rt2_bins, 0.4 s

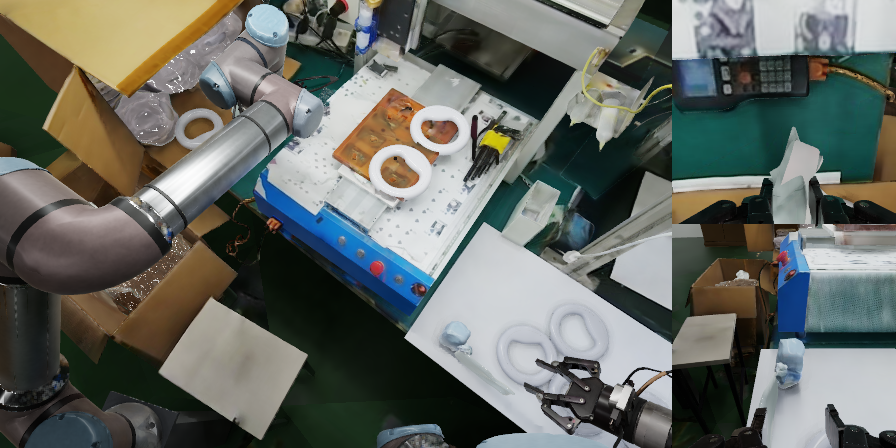R 351 -461 133, 26 74 -62, 94 -34 -1, 49. L 779 266 172, 10 25 -96, -93 38 0, 30. Camera 186 -100 994, 39 11 -91, 28 -96 0

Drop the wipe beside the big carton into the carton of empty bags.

0 128 128 128 128 128 128 112 81 151 131 131 123 128 255
